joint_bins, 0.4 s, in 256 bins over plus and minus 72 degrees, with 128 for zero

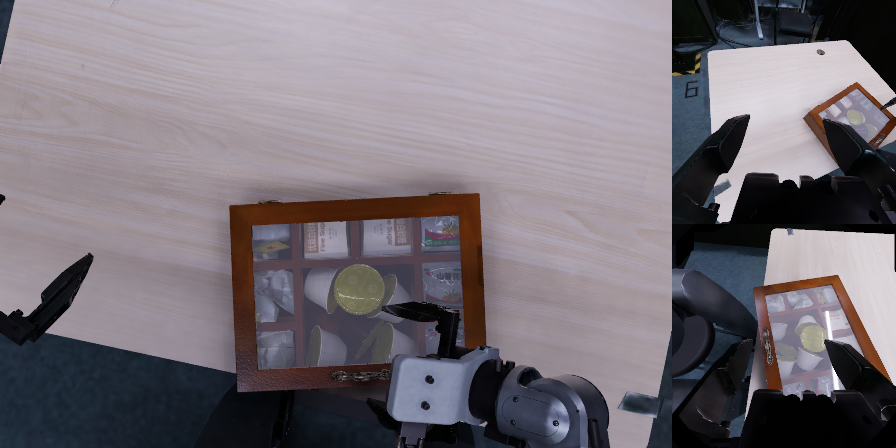R joints -22 -30 32 -8 -9 15 63, 176 -16 120, -6 73 -68, 100 8 -1, 82. L joints 0 26 48 -31 7 56 -76, 216 285 219, 75 -30 -58, -32 -94 7, 82. Camera 279 60 738, 1 0 -100, 25 -97 0

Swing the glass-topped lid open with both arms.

121 125 146 135 127 122 124 255 128 128 128 128 128 128 128 255
